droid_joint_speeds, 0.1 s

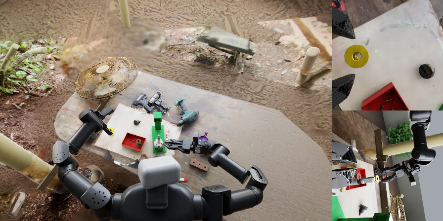R joints -35 -64 58 -111 -62 -2 36, 403 -37 175, 18 97 -15, 97 -20 -16, 7. L joints -79 55 -79 -80 28 60 -56, 552 369 73, 16 -20 -97, -77 -64 0, 72. Camera -123 -17 1357, 55 -2 -83, 0 -100 2

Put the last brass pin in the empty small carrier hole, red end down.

[-0.71, 0.32, 0.23, 0.07, 0.51, 0.92, 0.10, 1.00, 0.00, 0.00, 0.00, 0.00, 0.00, 0.00, 0.00, 0.22]
